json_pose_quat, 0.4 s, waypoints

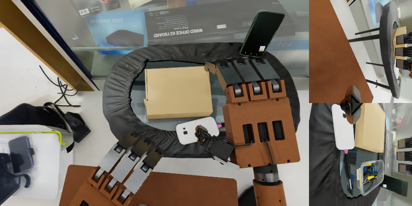R 437 -167 87, 16 18 -97, -78 62 -1, 114, tips -129 -30 147, -227 -163 110, -204 -195 108, -177 -221 95. L 229 20 -16, 14 -25 -96, 96 26 8, 121, tips -132 38 143, -216 178 107, -191 209 105, -161 232 94. Camera 274 -41 565, 36 6 -93, 8 -100 -4
{"right": {"position": [0.437, -0.167, 0.087], "rotation": [0.112, -0.431, 0.894, 0.048], "gripper": 0.114, "thumb": [-0.129, -0.030, 0.147], "index": [-0.227, -0.163, 0.110], "middle": [-0.204, -0.195, 0.108], "ring": [-0.177, -0.221, 0.095]}, "left": {"position": [0.229, 0.020, -0.016], "rotation": [0.133, 0.607, 0.782, -0.054], "gripper": 0.121, "thumb": [-0.132, 0.038, 0.143], "index": [-0.216, 0.178, 0.107], "middle": [-0.191, 0.209, 0.105], "ring": [-0.161, 0.232, 0.094]}}

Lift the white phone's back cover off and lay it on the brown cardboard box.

{"right": {"position": [0.406, -0.151, 0.082], "rotation": [0.036, -0.509, 0.860, -0.001], "index": [-0.226, -0.162, 0.111], "middle": [-0.203, -0.194, 0.109], "ring": [-0.176, -0.221, 0.095]}, "left": {"rotation": [0.131, 0.606, 0.783, -0.052], "thumb": [-0.131, 0.038, 0.143], "index": [-0.216, 0.177, 0.107], "middle": [-0.191, 0.209, 0.106], "ring": [-0.160, 0.232, 0.095]}}
